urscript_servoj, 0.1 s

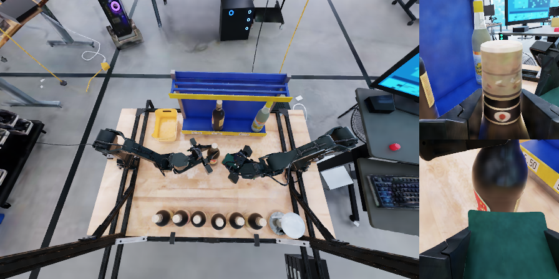R joints 19 82 48 -11 37 32, -12 -79 148, 40 71 -58, 88 -48 2, 51. L joints -9 101 46 51 -41 1, 27 -10 200, 52 -85 -6, -86 -51 -5, 28. Camera -252 7 929, 41 1 -91, 2 -100 0
servoj([0.3312, 1.4286, 0.8366, -0.1980, 0.6454, 0.5653]) # right
rq_move(91) # right
servoj([-0.1630, 1.7647, 0.7978, 0.8938, -0.7187, 0.0206]) # left
rq_move(166) # left

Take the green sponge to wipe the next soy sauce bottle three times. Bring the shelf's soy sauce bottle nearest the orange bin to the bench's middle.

rq_move(221) # right
servoj([-0.1610, 1.7985, 0.7792, 0.9454, -0.7123, 0.0107]) # left
rq_move(255) # left
